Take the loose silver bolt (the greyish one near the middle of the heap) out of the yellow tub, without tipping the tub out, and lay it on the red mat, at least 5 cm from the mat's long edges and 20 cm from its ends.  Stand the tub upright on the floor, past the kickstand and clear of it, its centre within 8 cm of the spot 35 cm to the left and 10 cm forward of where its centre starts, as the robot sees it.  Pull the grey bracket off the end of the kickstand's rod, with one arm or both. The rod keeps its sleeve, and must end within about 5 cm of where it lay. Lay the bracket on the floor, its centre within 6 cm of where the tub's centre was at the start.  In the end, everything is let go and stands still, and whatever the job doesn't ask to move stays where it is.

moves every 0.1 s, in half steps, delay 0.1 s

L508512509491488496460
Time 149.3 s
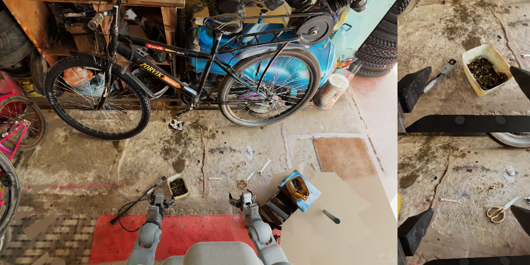C561 R566824341482558579598502521102e611768197 L465825338508559580600499490102e442770189

L515524515482476489460
L529522523479472486460e559544552
L525522526479472488460e552538559
L525522526479474488461
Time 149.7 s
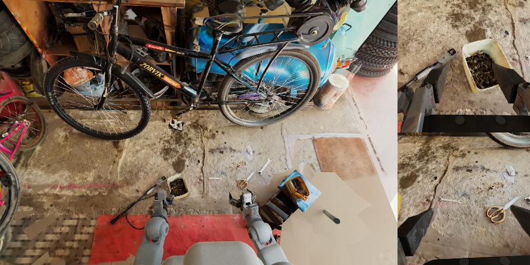C561 R566824341482558579598502521102e611768197 L467830340500569572599492508055e450776196

L527524525479474486473
L521524526480476490489
L525526526480474490500
L525526524480474490500
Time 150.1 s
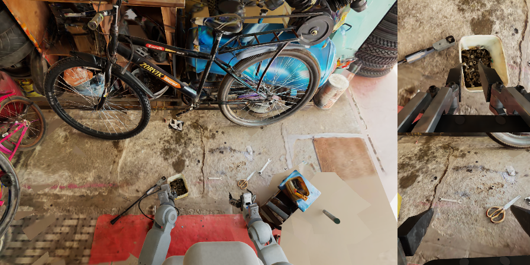C561 R566824341482558579598502521102e611768197 L471834343494579562595486527022e451781209

L527526523479474488500e545518577
L523526524477472488500e550514578
L521526526477472488500
L521526526479472488500
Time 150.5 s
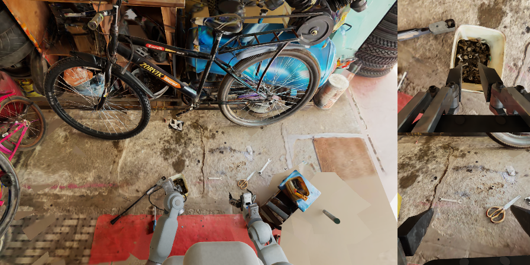C561 R566824341482558579598502521102e611768197 L476841347490589545586485550022e462785225

L519528523479472488500e536500579
L513518514486482492500e490498555
L505514517489486496500
L511518512487484494500
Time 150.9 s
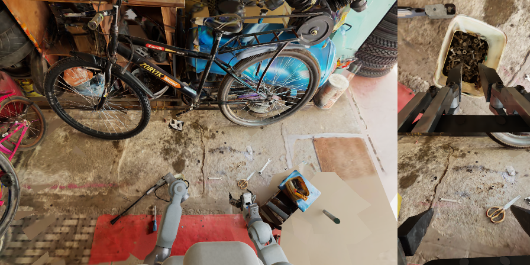C561 R566824341482558579598502521102e611768197 L479845351490594532575486565022e469785238

L515516515486484492500e500492553
L506508509491490496500e475494537
L500506508494492499500
L505510507493492497500
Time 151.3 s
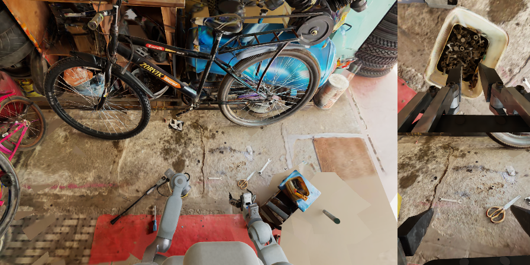C561 R566824341482558579598502521102e611768197 L481848352492597523568488572022e468784247

L510512510493490495500e482492536
L506510509491488496500e471490540
L500510510491490498500
L506506509493494497500
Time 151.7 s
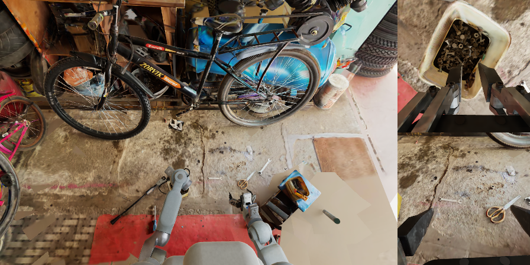C561 R566824341482558579598502521102e611768197 L483850354493598518562490578022e465783252

L503504504e481494516
Le477496508
L494500501
hold
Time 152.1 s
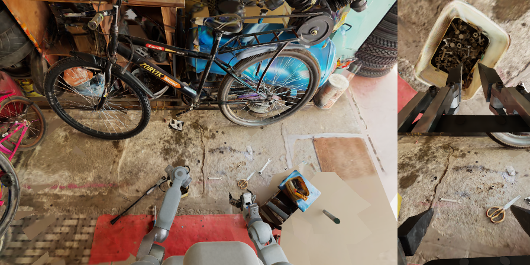C561 R566824341482558579598502521102e611768197 L483851354494599515560491579022e463782256

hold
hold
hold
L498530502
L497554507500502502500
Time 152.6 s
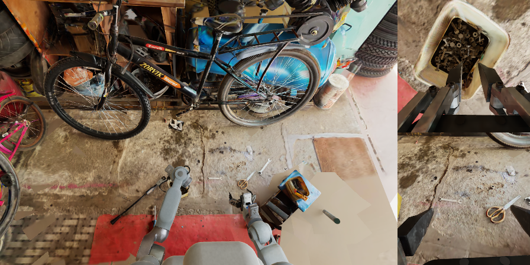C561 R566824341482558579598502521102e611768197 L484851355494599516560491579022e463781256

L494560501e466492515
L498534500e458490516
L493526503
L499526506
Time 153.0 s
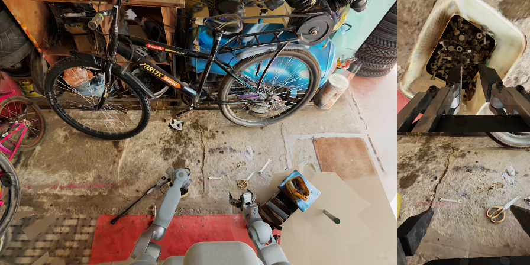C561 R566824341482558579598502521102e611768197 L483860355494599515561492579022e459780258

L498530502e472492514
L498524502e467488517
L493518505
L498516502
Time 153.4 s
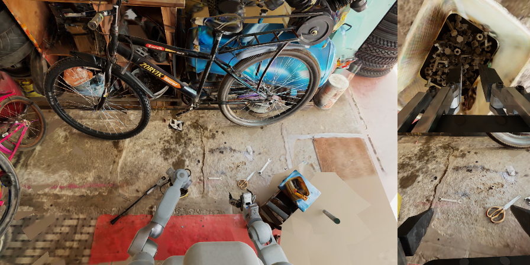C561 R566824341482558579598502521102e611768197 L483865356494599515561492579022e454779261

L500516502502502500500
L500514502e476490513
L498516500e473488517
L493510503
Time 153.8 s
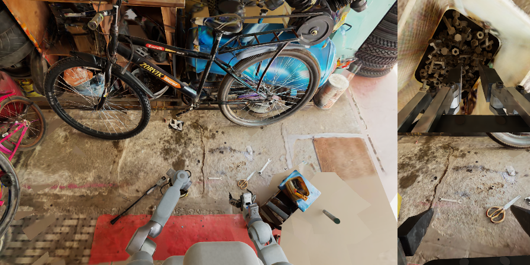C561 R566824341482558579598502521102e611768197 L484868356495599516561491578022e452778262

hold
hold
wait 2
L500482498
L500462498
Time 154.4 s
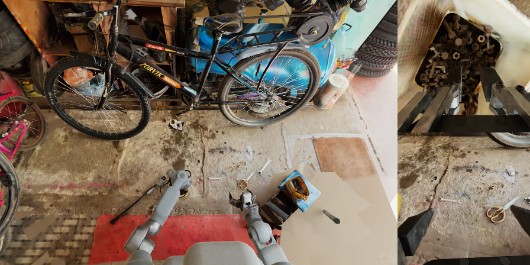C561 R566824341482558579598502521102e611768197 L483868356494599516562491578022e450777263

L491462485
L484474470e455496480
L487492474e460492491
L490500480498502502500
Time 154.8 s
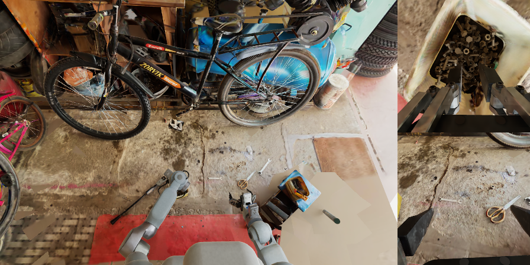C561 R566824341482558579598502521102e611768197 L480863353494599516561491579022e446777260

L493502477
L487504476
L491512485
L498514498e485492505
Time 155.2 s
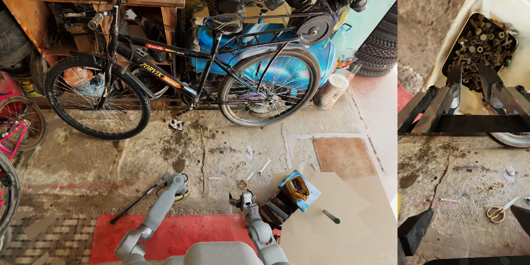C561 R566824341482558579598502521102e611768197 L479864349493599515562492578022e442777258

L498516500e484490511
L494516503
L498516502
L498516502
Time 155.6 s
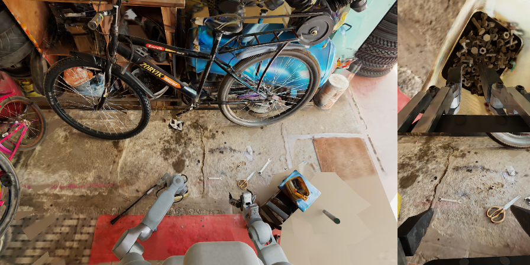C561 R566824341482558579598502521102e611768197 L478867349493599515562492578022e440776259

L500510502
L500504502
Le493496505
Le493496505
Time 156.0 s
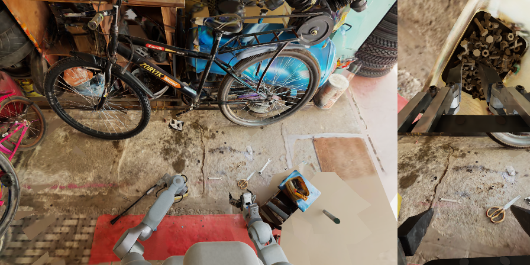C561 R566824341482558579598502521102e611768197 L478869349493599515562492578022e440776260

hold
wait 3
L500502500
L500504500
L500506500
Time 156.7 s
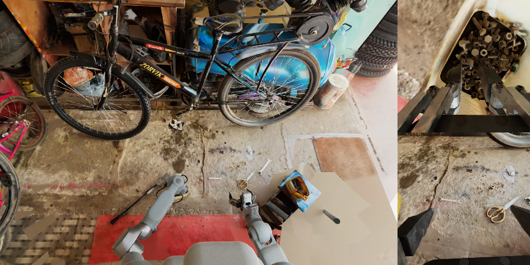C561 R566824341482558579598502521102e611768197 L478869349493599515562492578022e440775260

L500506500
L500500500
hold
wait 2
L500500498500500500477
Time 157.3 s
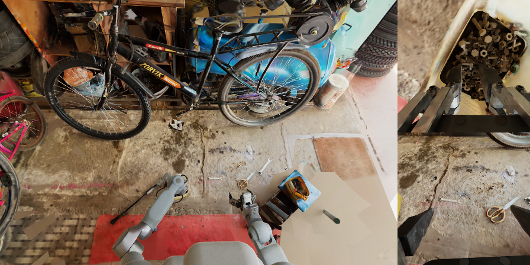C561 R566824341482558579598502521102e611768197 L478869349493599515562492578022e440775260

L500500498500500500477
L502500500500500500486
L502500500500500500493
L502500500500500500493
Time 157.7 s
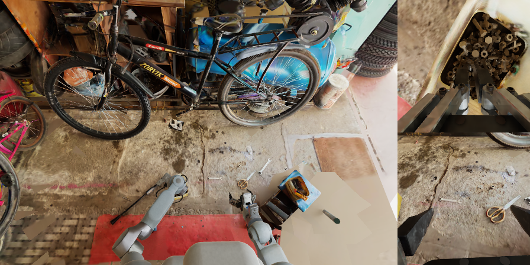C561 R566824341482558579598502521102e611768197 L478869349493599515562492578008e439775260

L502500500500500500493
L505460493
L506422487
L511400492
L511398494
L507438497
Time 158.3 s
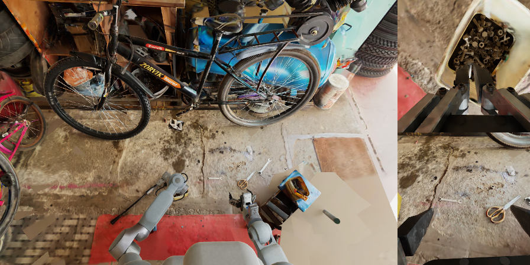C561 R566824341482558579598502521102e611768197 L478857347492599514562493579008e437774259

L503476504
hold
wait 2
L503498471
L507496442
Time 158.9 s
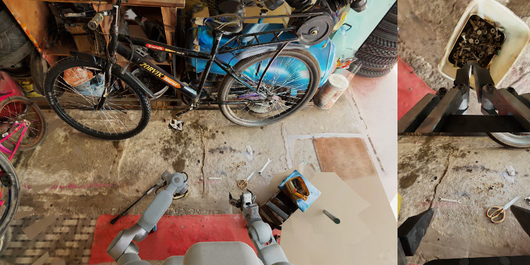C561 R566824341482558579598502521102e611768197 L479849345493599515562492578008e435774258

L514496424
L513496449e472492479
L511508451500510500493e464486482
L508516446502518500493
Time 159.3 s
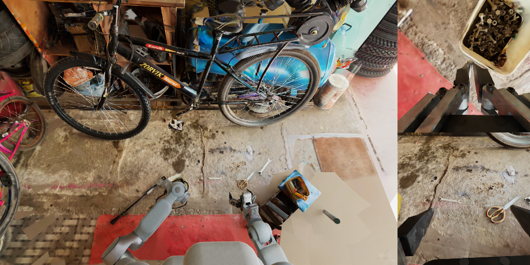C561 R566824341482558579598502521102e611768197 L481849334493599515562492578008e430774251

L512520437500518500493
L512526435498520500493
L512528437500522500493e466484474
L511534429500524500493e462482473
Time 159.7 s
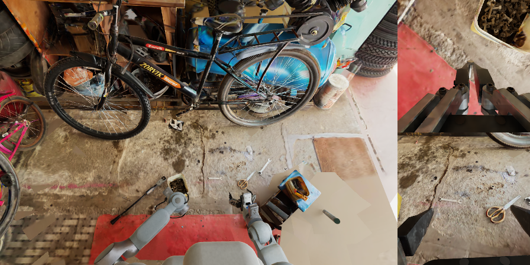C561 R566824341482558579598502521102e611768197 L483853323495599516571492570008e424772245

L509522451498516500493
L509522449498516500493
L510526445500520500493
L510536425498524500493
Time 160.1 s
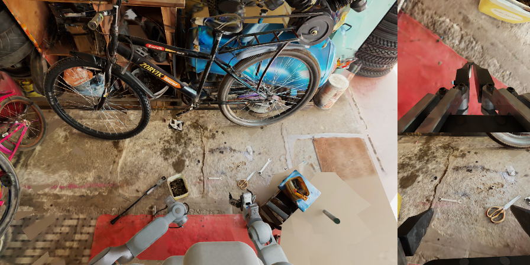C561 R566824341482558579598502521102e611768197 L484858313497599517579492560008e419769241

L509524449498516500493
L509524451500516500493
L512528445502522500493
L510534427498524500493
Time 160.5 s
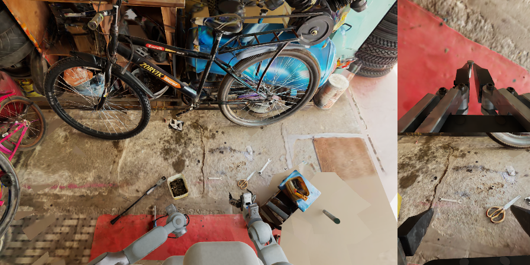C561 R566824341482558579598502521102e611768197 L486864302499598518587492549008e416768236

L507522450498516500493
L505526471498510500493
L504532479500506500493
L501536475498506500493
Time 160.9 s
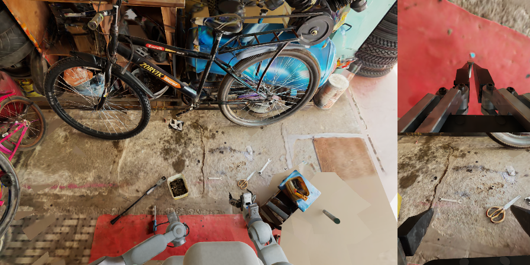C561 R566824341482558579598502521102e611768197 L487869294501598517591492540008e414766233

L502530477
L501524485498504500493
L502520487
L500514492
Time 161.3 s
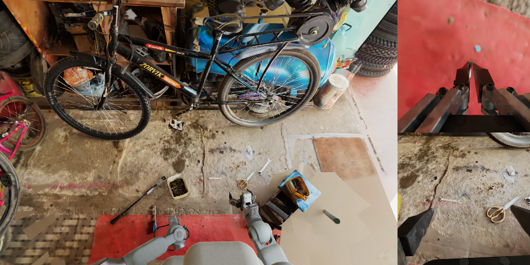C561 R566824341482558579598502521102e611768197 L487874291502599517592492538008e415767232

L501514496
L502516498
L500518498
L500514498
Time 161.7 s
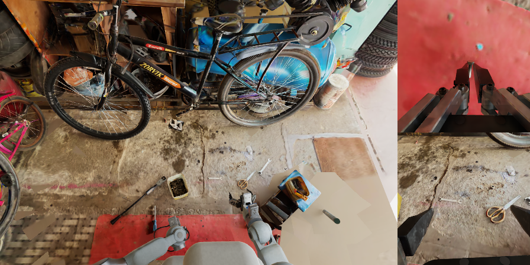C561 R566824341482558579598502521102e611768197 L487876290502599516592492538008e415768232

L500510498
L502506500
L500504500500502500527
L502502500500502500527
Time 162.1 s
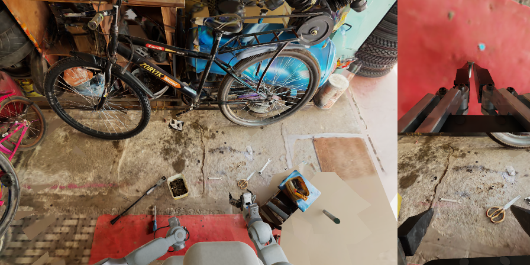C561 R566824341482558579598502521102e611768197 L487878290502599516592492538008e416768232

L500502500500502500522
L498502500500500500506
hold
hold
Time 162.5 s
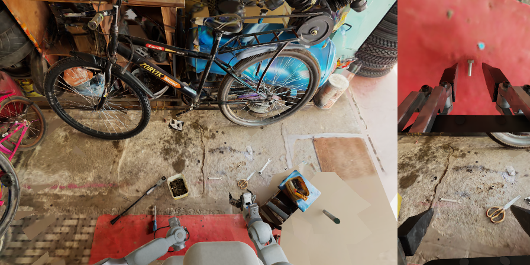C561 R566824341482558579598502521102e611768197 L488878290502599516592492537033e416768232

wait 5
L503460514
L503420526
L514412564509502506500
L519430588517504515500
L524450583515502513500
